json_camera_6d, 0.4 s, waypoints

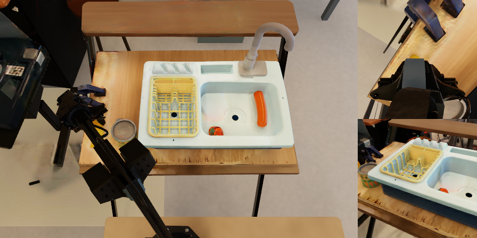R -230 13 794, 10 33 94, 80 -59 12, 24. Camera 723, 0 -44 -90
{"arm": {"position": [-0.230, 0.013, 0.794], "rotation": [-0.588, -0.741, 0.324, 0.802, -0.585, 0.118], "gripper": 0.024}}

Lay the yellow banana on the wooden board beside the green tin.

{"arm": {"position": [-0.230, 0.018, 0.802], "rotation": [-0.590, -0.734, 0.336, 0.799, -0.591, 0.113], "gripper": 0.042}}
